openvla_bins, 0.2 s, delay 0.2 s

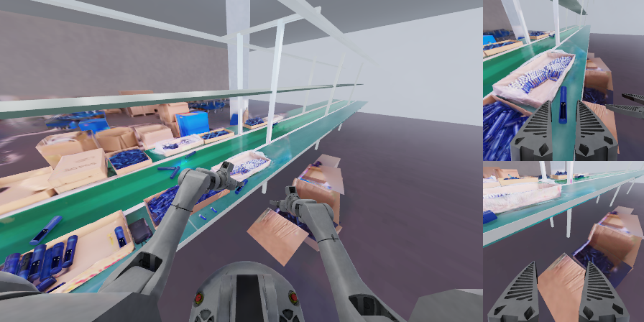R 245 255 864, -3 20 98, 100 1 3, 119. L -23 124 820, 36 17 92, 89 22 -39, 63. Base. Camera 597, 0 -87 -50

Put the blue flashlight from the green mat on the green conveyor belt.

128 128 128 128 128 128 253 134 136 145 122 128 131 93 128 128 128
